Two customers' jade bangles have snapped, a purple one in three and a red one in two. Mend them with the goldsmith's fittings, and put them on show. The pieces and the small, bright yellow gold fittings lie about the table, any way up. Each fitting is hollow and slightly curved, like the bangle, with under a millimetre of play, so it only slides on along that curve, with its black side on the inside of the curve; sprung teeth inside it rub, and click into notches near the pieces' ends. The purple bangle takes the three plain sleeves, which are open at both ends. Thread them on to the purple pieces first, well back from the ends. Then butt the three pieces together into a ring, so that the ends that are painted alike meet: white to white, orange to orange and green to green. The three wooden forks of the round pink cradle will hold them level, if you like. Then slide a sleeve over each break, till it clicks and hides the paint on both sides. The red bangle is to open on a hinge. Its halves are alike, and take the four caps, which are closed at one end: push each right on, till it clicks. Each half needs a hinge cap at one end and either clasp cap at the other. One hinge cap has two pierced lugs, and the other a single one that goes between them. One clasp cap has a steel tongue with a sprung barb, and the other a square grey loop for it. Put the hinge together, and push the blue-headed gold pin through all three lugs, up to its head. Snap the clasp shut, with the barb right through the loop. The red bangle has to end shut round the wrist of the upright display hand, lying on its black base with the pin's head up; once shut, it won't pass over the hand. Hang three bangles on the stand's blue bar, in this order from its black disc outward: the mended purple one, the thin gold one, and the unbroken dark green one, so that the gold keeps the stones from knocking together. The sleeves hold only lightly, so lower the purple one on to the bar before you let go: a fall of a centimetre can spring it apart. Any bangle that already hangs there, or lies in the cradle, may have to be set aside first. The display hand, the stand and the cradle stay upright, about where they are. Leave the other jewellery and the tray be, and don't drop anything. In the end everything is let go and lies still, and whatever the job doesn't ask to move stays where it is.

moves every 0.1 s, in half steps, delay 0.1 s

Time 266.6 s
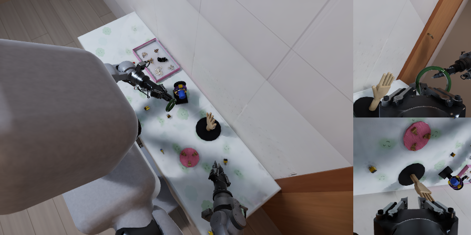C568 R548721286508564576422456545021e542607167 L501712357581504441450451428007e368675358

hold
hold
hold
R506500500500504503500e497506495
R514506499502516510500e487524481
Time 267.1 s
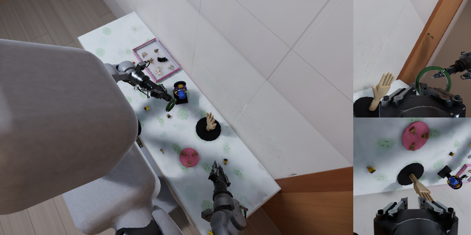C568 R548721286508564576423455546021e540609165 L501712357581504441450451428007e368675358

R523512498509530521500e476552466
R519520506514540533500e467580458
R507528525517542544500e467608461
R483530554522540554500e471632475
